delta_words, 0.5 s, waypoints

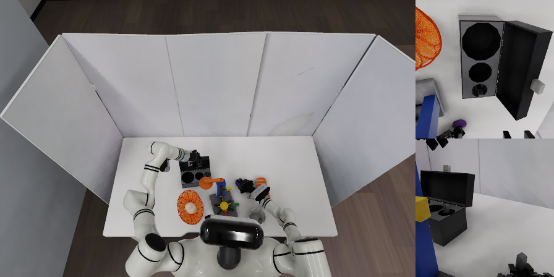R 152 1283 509, -58 37 72, 78 1 62, 13. L -59 1117 558, 50 83 24, -16 -19 97, 22. Camera 1311, -2 85 53, 100 2 0

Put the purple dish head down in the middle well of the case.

R left 12 up 27 away 2 tipnear 1 ccw 4 tipright 2 close 13 L right 83 down 4 near 26 tipnear 15 ccw 2 tipright 3 close 1
